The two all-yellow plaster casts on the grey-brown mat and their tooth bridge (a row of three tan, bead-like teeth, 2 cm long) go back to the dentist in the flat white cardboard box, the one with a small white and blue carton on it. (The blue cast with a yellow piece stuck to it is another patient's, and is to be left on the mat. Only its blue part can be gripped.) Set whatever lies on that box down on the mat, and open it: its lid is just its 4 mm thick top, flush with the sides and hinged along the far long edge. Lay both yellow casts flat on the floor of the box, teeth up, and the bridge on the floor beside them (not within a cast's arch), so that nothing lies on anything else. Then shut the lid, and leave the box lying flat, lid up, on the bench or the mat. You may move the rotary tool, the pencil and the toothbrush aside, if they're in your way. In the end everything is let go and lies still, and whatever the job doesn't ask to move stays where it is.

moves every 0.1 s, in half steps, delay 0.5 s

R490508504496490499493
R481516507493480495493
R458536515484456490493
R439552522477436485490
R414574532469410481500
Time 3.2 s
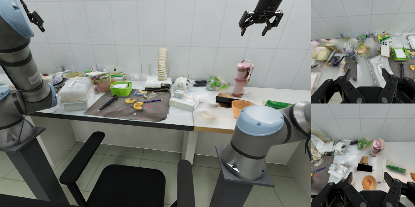C529 R613520438508586550599499486088 L339519482506587549598503482088

R397588539462392478500
R385598542455378475500
R379602543453370473500
R375606544453368473500
R375606544451366473500
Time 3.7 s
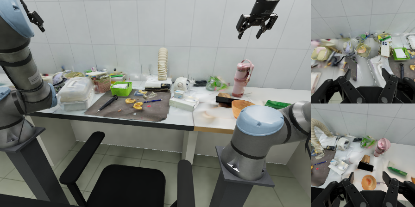C529 R608525440502590544600494506081 L339519482506587549598503482088

R372610547455366473500
R368612547459364474500
R359620553473364480500
R351628558483362484500
R344634561491362491500
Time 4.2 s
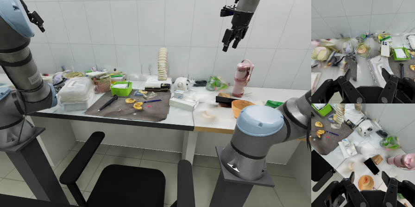C529 R589541447495598517569491572078 L339519482506587549598503482088

R338640564495362495500
R338644562498360498500
R338646562500360498500
R364648552500368500500
R387650542500374500500
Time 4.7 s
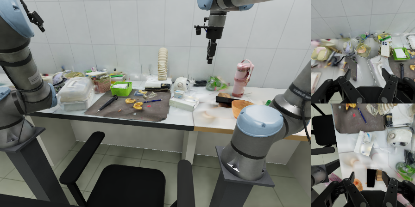C529 R570558454499600501511499599078 L339519482506587549598503482088

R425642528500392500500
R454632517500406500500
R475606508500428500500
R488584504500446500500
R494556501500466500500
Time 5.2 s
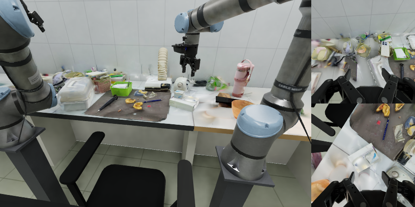C529 R545581464500600500437500578078 L339519482506587549598503482088

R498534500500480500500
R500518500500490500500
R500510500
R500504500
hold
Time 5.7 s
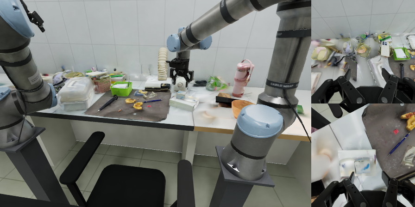C529 R541597466500600500414500551078 L339519482506587549598503482088

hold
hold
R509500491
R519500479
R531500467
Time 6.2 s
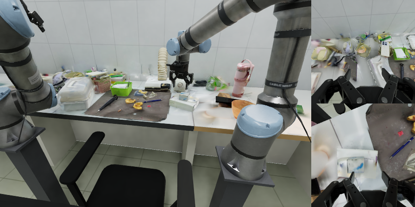C529 R541598465500600500412500548078 L339519482506587549598503482088

R540498457500498500500
R538498458
R535498462
R524498474
R516498483
R509498491
R505498495
hold
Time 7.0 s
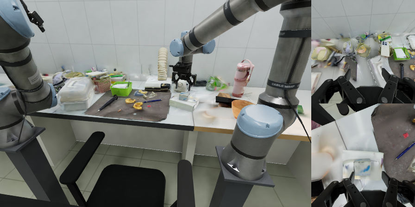C529 R546598460500600499412500547078 L339519482506587549598503482088

hold
hold
hold
hold
hold
